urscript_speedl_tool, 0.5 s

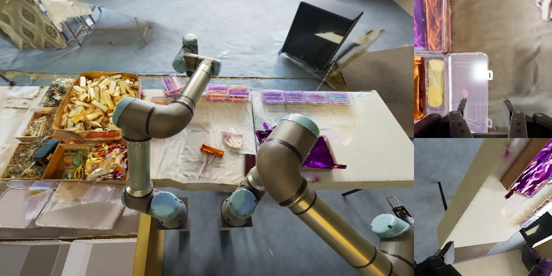R 742 737 129, 46 62 63, -52 -39 76, 87. L -78 824 860, 0 100 0, -2 0 -100, 51. Camera 1050, 1 86 51, 100 -1 0

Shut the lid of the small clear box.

speedl(in_tool([0.000, 0.000, 0.000, 0.00, 0.00, 0.00]), a=5) # right
rq_move(1) # right
speedl(in_tool([0.001, -0.003, 0.034, 0.00, 0.00, 0.00]), a=5) # left
rq_move(106) # left
